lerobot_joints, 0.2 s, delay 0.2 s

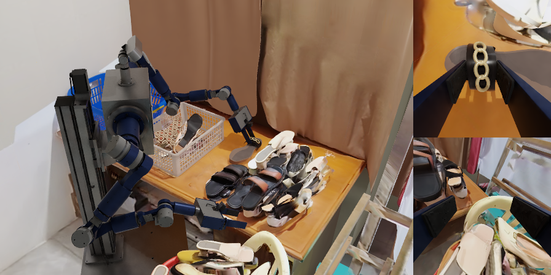R joints -137 69 120 -144 34 33 -15, 395 -405 163, 94 -1 -35, 9 -96 27, 86. L joints -117 -85 111 -80 -24 73 16, 609 274 56, 41 -34 -85, -59 -80 3, 41. Camera 113 -1492 1312, 12 82 -56, 99 -14 0
{"right_j1.pos": -136.7, "right_j2.pos": 69.5, "right_j3.pos": 119.9, "right_j4.pos": -143.6, "right_j5.pos": 33.9, "right_j6.pos": 33.0, "right_j7.pos": -15.1, "right_grip.pos": 100, "left_j1.pos": -116.6, "left_j2.pos": -85.0, "left_j3.pos": 110.7, "left_j4.pos": -80.2, "left_j5.pos": -24.4, "left_j6.pos": 73.0, "left_j7.pos": 16.2, "left_grip.pos": 48}

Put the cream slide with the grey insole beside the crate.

{"right_j1.pos": -136.7, "right_j2.pos": 69.5, "right_j3.pos": 119.9, "right_j4.pos": -143.6, "right_j5.pos": 33.9, "right_j6.pos": 33.0, "right_j7.pos": -15.1, "right_grip.pos": 100, "left_j1.pos": -116.1, "left_j2.pos": -85.1, "left_j3.pos": 111.1, "left_j4.pos": -80.8, "left_j5.pos": -23.6, "left_j6.pos": 72.6, "left_j7.pos": 15.7, "left_grip.pos": 85}
